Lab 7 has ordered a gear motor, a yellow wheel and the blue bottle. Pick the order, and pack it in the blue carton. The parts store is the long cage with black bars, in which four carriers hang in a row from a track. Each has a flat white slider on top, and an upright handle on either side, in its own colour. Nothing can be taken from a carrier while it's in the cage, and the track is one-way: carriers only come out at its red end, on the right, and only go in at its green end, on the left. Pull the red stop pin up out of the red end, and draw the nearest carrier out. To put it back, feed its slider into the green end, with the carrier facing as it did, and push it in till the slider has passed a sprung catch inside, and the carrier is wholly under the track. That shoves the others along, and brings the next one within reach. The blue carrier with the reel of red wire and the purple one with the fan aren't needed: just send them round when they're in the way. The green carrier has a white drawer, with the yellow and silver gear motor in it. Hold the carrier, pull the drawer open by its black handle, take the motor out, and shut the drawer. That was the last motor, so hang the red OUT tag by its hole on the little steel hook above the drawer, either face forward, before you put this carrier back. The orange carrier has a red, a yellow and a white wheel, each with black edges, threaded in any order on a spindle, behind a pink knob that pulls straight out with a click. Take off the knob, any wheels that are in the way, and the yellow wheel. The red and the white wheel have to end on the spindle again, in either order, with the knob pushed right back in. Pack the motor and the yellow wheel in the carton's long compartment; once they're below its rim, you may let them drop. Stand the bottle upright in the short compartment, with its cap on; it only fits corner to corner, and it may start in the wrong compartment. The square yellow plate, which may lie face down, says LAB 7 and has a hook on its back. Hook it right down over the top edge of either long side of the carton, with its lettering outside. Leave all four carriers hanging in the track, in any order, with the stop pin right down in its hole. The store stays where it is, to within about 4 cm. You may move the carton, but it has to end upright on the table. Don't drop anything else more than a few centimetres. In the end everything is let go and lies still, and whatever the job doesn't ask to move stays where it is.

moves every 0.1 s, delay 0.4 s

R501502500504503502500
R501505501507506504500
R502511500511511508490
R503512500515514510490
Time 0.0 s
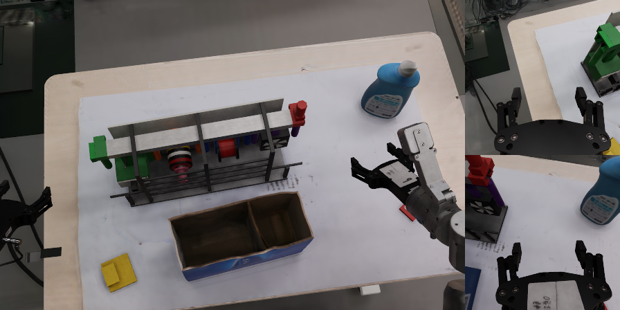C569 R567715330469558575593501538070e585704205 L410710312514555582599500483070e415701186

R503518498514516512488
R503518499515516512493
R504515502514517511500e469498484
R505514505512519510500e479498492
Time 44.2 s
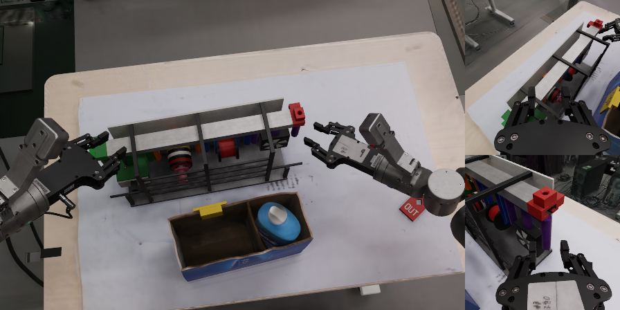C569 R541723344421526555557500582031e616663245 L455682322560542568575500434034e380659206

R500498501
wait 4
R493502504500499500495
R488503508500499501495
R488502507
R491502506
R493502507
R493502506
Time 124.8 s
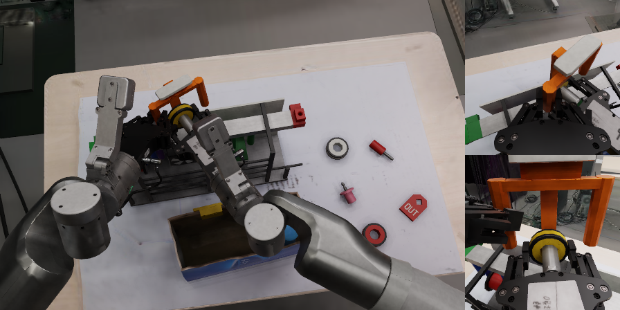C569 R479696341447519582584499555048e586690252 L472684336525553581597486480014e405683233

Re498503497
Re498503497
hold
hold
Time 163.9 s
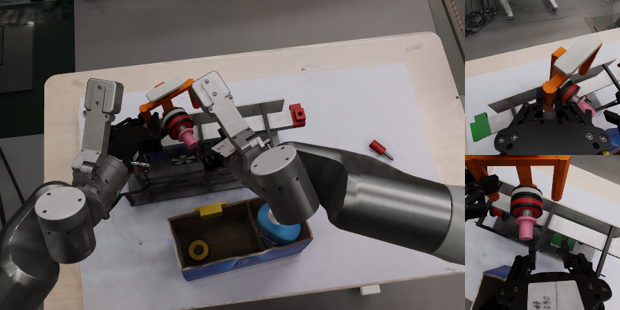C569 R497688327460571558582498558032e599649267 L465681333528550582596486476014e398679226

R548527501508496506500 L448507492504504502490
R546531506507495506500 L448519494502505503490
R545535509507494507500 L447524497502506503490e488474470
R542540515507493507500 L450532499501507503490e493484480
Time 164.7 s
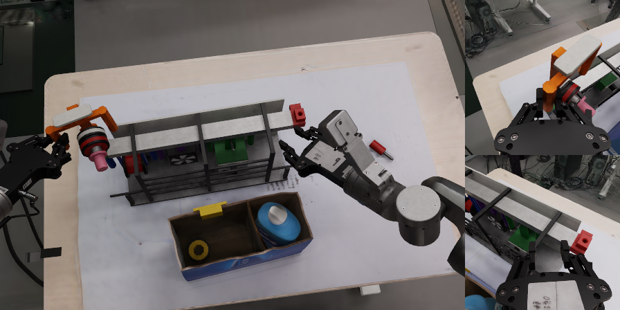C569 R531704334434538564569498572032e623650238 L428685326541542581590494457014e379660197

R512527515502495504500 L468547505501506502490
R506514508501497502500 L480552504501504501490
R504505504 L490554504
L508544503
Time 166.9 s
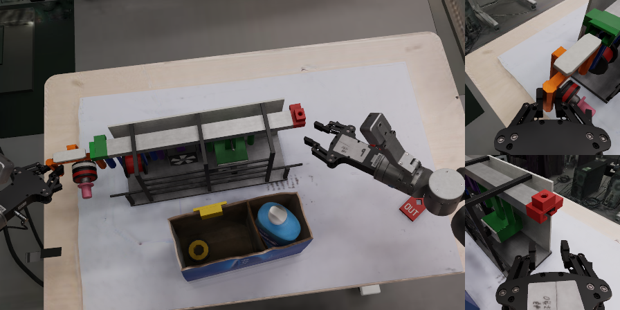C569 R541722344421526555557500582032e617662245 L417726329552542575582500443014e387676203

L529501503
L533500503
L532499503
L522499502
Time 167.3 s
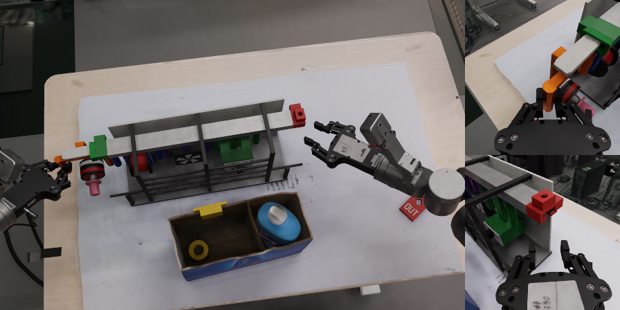C569 R541722344421526555557500582032e617662245 L422726330551542575582500443014e388677204

L518499501
L516499502
L517499501
L515499501
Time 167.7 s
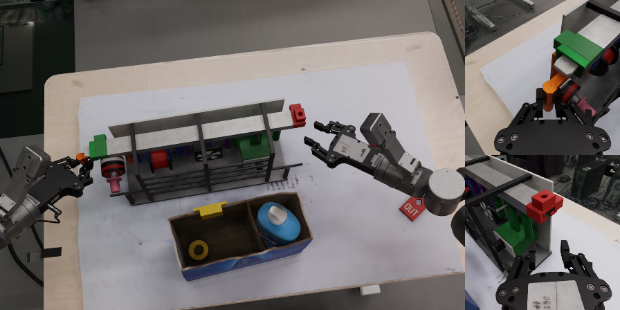C569 R541722344421526555557500582032e617662245 L433726332552542575582500443014e390679205

L510499501
L509499501
L509499501
L511499500
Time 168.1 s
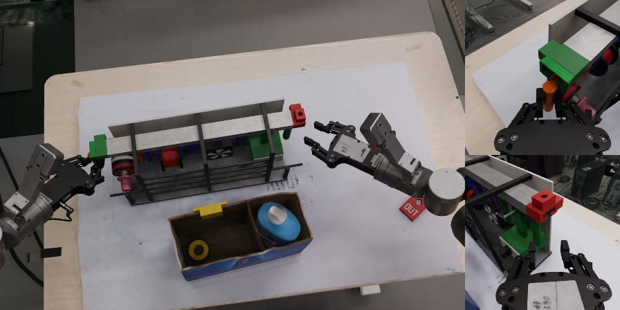C569 R541722344421526555557500582032e617662245 L437726333552542575582500443014e391681206

L511499500
L510499501
L507500500
L505500500
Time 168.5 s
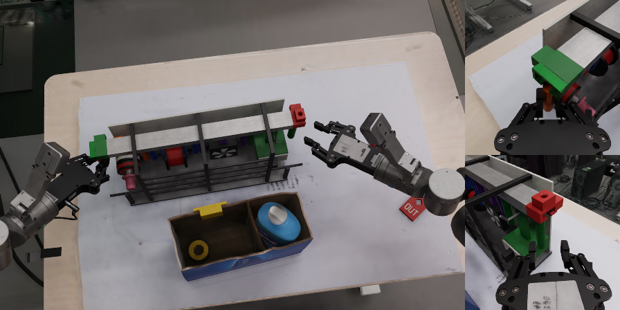C569 R541722344421526555557500582032e617662245 L440726333552542575582500443014e392682207

L503500500501501500514
L503500500501501500511
L503501499500501500509
L502502499
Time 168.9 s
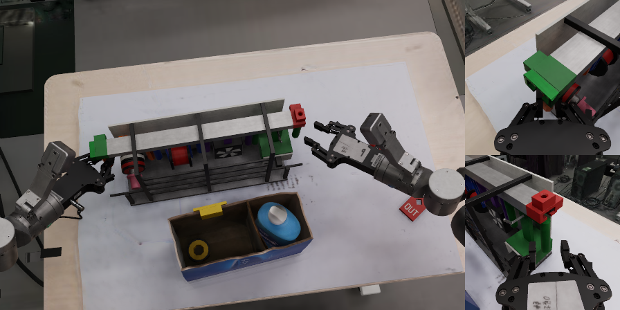C569 R541722344421526555557500582032e617662245 L441726333552542575582500443014e392682207

L501502499
L501502499
L501503499
L501503499
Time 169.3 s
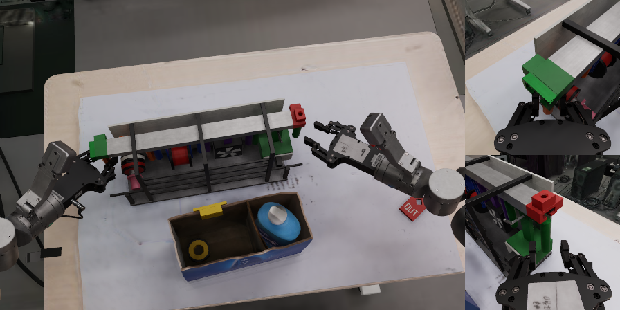C569 R541722344421526555557500582032e617662245 L442725334553541575582501442024e392682207

L501503499
L501503499
L501503499
L500502499
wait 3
R492503505500501500494 L496498494
R486504508499501500494 L493496490
R484504508 L492494490
R490502507 L494495493
R494503506500500499491 L495495494
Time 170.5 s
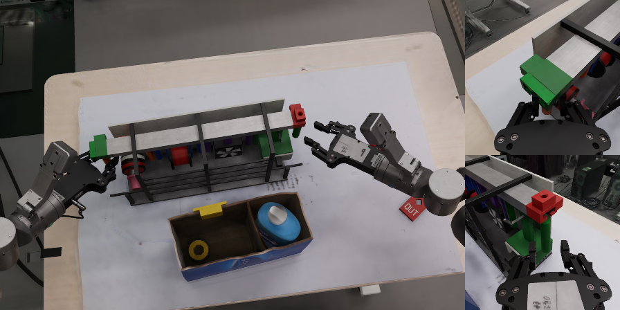C569 R541722345421526556558500582031e616663246 L442725333553541574581500442024e392682207

R495502505500500499491 L495496494
R496502504500500500494 L495496494
R496502503 L496496494
R496502503 L496496495
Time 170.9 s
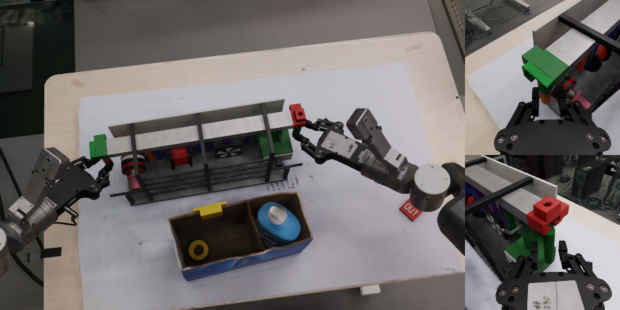C569 R535724347421526555558501582024e614665248 L439724329553542574581500442024e390679204

R496502503 L495496495
R497502502 L496497496
L499498498
hold
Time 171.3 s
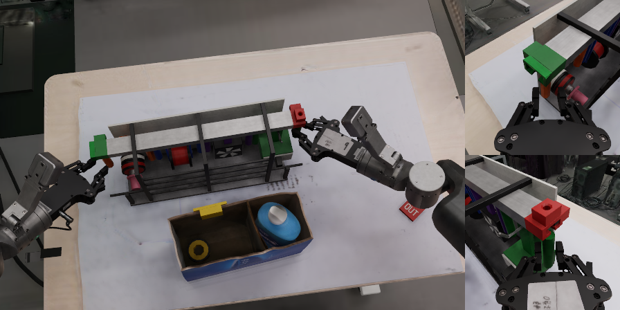C569 R534724348421526555558501582018e612666249 L438723327553542574581500442024e388678202

R500501501500500499482
R500501501500500499482
R500500500500500500487
R500500500500500500487
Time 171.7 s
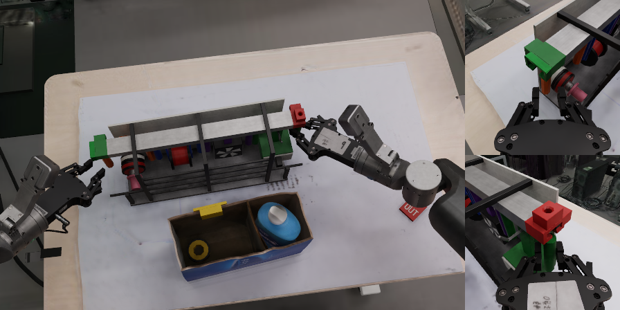C569 R533724349421526555558501582018e612666250 L437722326553542574581500442024e387677200

R500500500500500500487
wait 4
R513500502 L498495496498498500500
R525500503 L497490491496495499500
R533500505 L495483484494493499506
R534500506 L494480479493491498506
R541500507 L498476479493491499505
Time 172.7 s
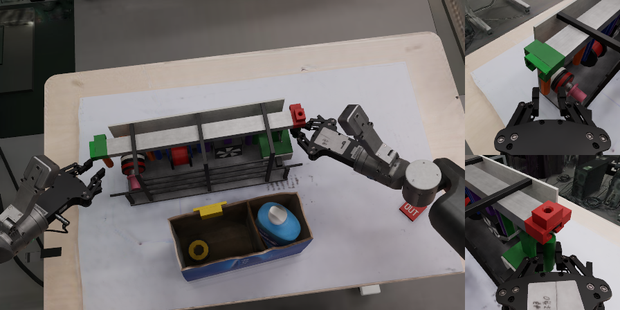C569 R534725349421526555557501582014e612666250 L437721325552542574582499443024e387675199

R548500508 L504477479492491500500
R553494512501503499490 L515477486494494502500
R554487515502504499490 L524479492495497503500
R533464519504507499490e510492490 L530480499497499502500
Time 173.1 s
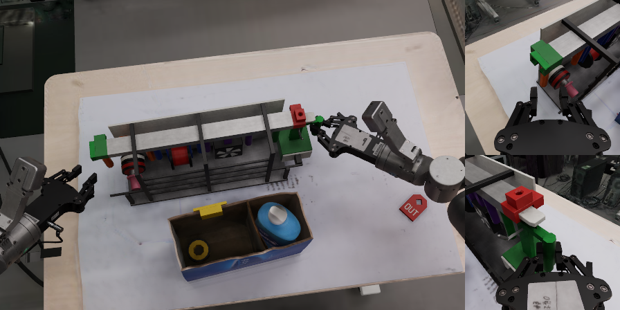C569 R547725351420526554556501583014e613665249 L434713318543548576589491456029e383670194

R513446523505511499490e517484483 L532480503499500502500
R496435520507510501490 L534484504499500502500e518529524
R494438518506509499490 L535485506499501502500e520528528
R486439514505510499490 L536486506499502502500
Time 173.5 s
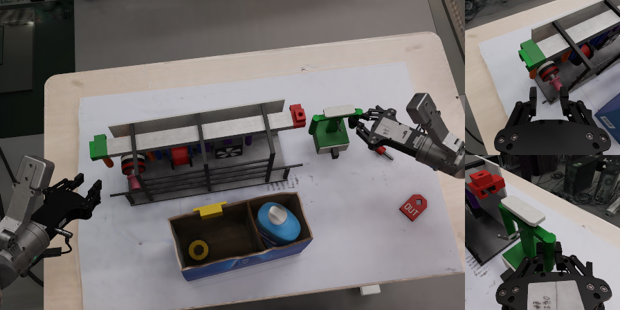C569 R566721357425528559562499579014e614663248 L441706315535557575593491463030e384670195

R478439510506511500490 L535487507500502502500
R462450498504509501490 L536487507500502502500
R452460491502508501490 L535488507499502502500e517506535
R443473484501507501490 L534488508499502502500e515500536
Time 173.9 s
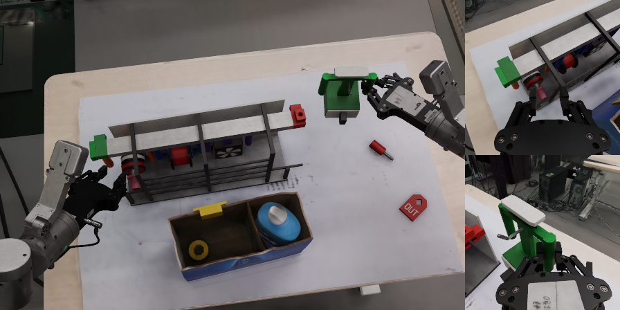C569 R565698365436525573574493567014e620656243 L453701317532561573593495464030e390680205

R441480480501506502490e495512504 L531489508500502504500
R439490477500504502490e491519508 L527491506500502503500
R440495476499504503490 L522493504
R441497475498503503490 L511497503e495486515
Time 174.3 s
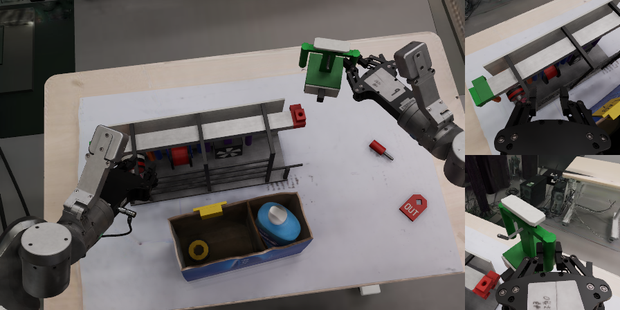C569 R549683362449523583584492554014e622654241 L466697320530563572593497463030e398685218

R440497474498503502490 L505499501e485479510
R441500475498503502490 L496501502
R439500474499502503490e465535522 L499501501
R441500475499503503490e457538521 Le491487505
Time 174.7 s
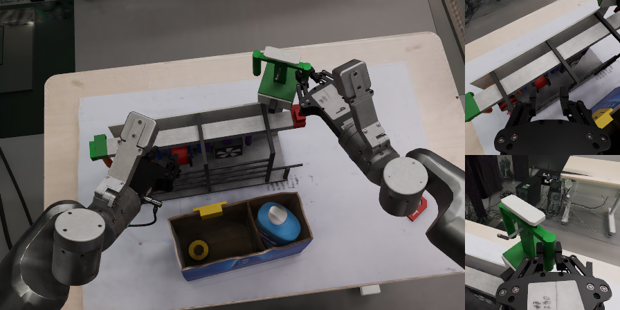C569 R526682353456523586588495547014e616661246 L476694321531563571592498461030e403685226

R440500474498504504490 Le489483505
R452497480498503503490 L497501501
R462498484
R483498494
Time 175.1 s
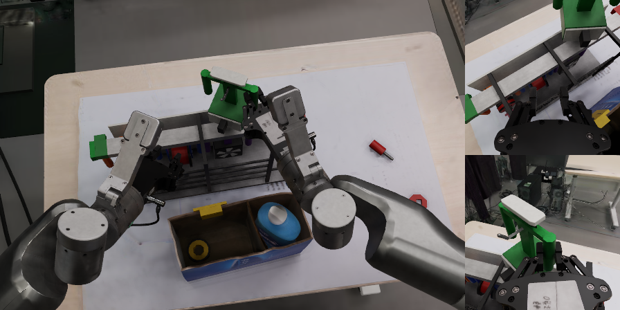C569 R505683342462525589591497540014e604672254 L475694322531564571592499461030e399680228

R494498498e492507500 Le497494503
R500497501e496505498 Le497494503
R500497501
R500496501
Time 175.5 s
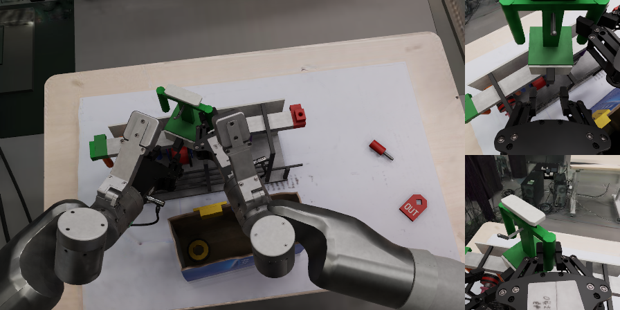C569 R490683335463527589592500538014e591680259 L475694322530564571592500461030e396676229

R501497501
R501497501
R501496501
R500496501
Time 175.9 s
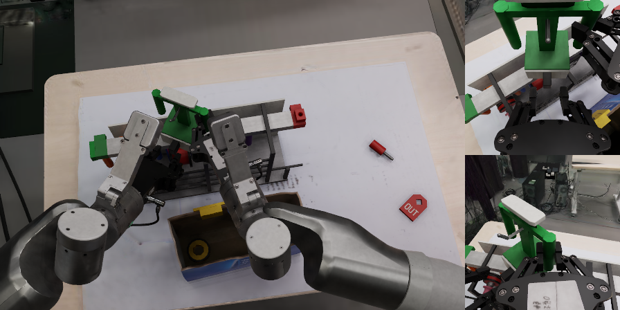C569 R490684335463527589592500538014e590681258 L475694322530564571592500461030e396675229

R500496501
R501496501
R501496501
R501496501
R501496501
R501496501
R500497501
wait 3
L502505505499501500500
L504509509
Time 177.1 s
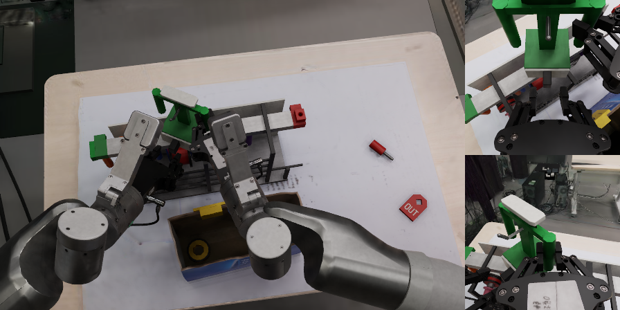C569 R490683335463526589592500538014e590681258 L475694322530564571592500461030e396675229

L504509509
L505508507
L504505505499500500500e498492506
L503504504499501500495e497491506
L500503505500500501495
L501505505
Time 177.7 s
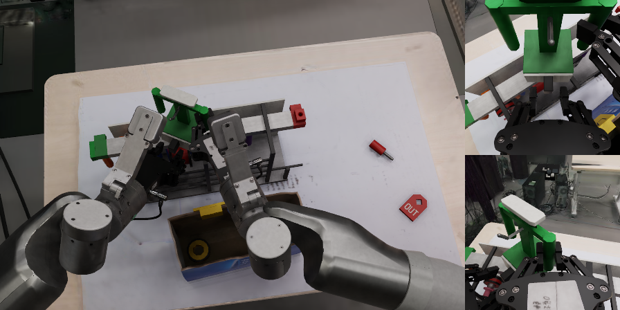C569 R490683336463526589592500538014e590681258 L476697325531564570592500460030e397675231

L504504505
L503503504
L502501502
Le498496501
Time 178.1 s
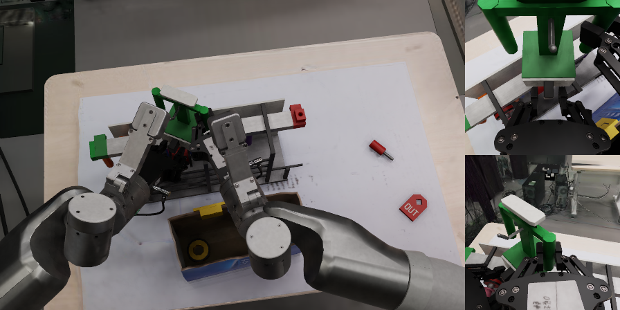C569 R490683336463526589592500538014e590681258 L476699327531565569592499460026e397674232

L502500500501501500475e498496501
L500500500501500500475
L500500500500500500486
L500500499500500500489
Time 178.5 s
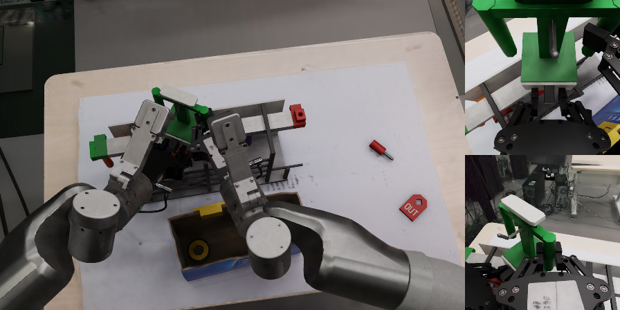C569 R490683336463526589592500538014e590681258 L477700328531565569592499460026e398674233

L500500499500500500489
L500500500500500500489
L501500500
L501500499
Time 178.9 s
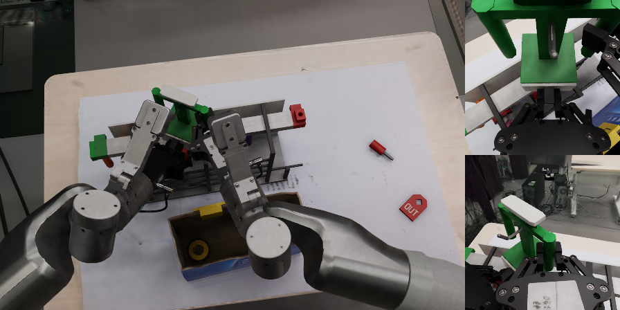C569 R490683336463526589593500538014e590681258 L477700328531565570592499460012e396673232

L500500499
hold
L496499491
L493499483
L492500481
L493500483
L494500486
L497500491
L498500493
L497500492
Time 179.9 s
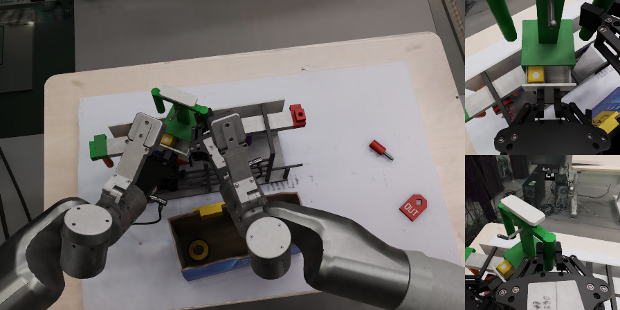C569 R490683336463526589592500538014e590681258 L474700322531565570592499460012e394673229

L497500492
L497500492
L497500492
L497500492
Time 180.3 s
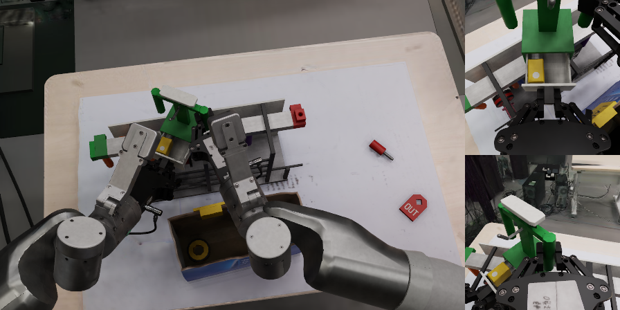C569 R490683336463526589592500538014e590681258 L473700319531565570592499460012e391672225

L498500495
L500500498500500500517
L500500499500500500517
L500500499500500500514
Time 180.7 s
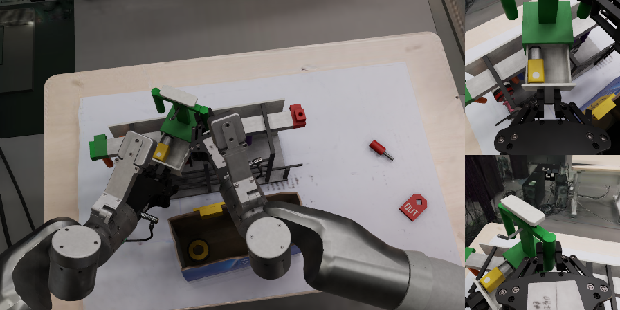C569 R490683336463526589592500538014e590681258 L472700316531565570592499460012e390671223

hold
hold
hold
hold
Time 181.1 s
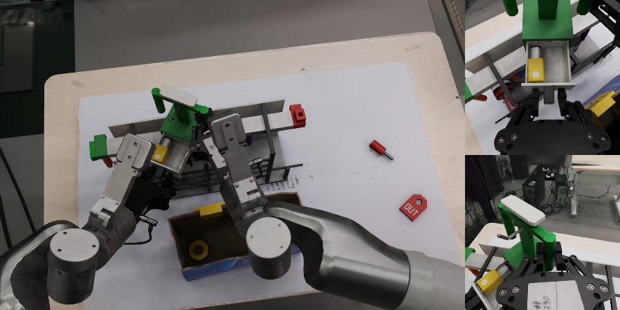C569 R490683336463526589592500538014e590681258 L472700315531565570592499460027e389671223

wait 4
L499487498499500501500
L498475496
L501473501497501502500
L502482504493501504500
L503485509492500504500
L503486510491500504500e508473531
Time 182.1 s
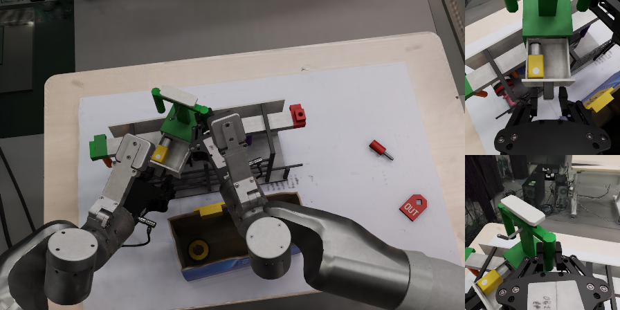C569 R490683336463526589592500538014e590681258 L471696314530567568592499461027e390670225

L504489513490500505500e509465534
L502490518491500507500
L503494512495500504500
L502497506e503489507
